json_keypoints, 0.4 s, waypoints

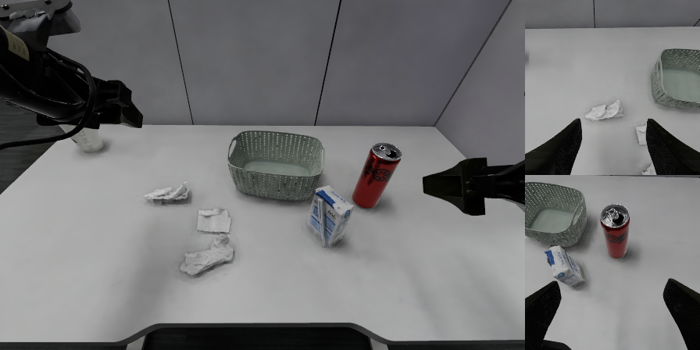R 222 -269 219, 69 15 -71, 15 -99 -6, 100. L 322 207 245, 62 -14 -77, -10 -99 10, 62. Camera 16 -6 426, 72 -1 -69, 0 -100 1
{"right": {"points": [139.3, -286.3, 303.2, 213.5, -209.4, 222.1, 231.3, -327.7, 214.9]}, "left": {"points": [247.8, 224.1, 337.5, 317.8, 166.9, 248.6, 326.2, 247.7, 240.7]}}

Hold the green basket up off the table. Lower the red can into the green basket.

{"right": {"points": [202.6, -278.4, 285.7, 271.0, -204.9, 196.8, 288.4, -323.4, 192.9]}, "left": {"points": [330.5, 153.7, 305.4, 390.3, 100.9, 209.5, 399.5, 167.9, 202.5]}}
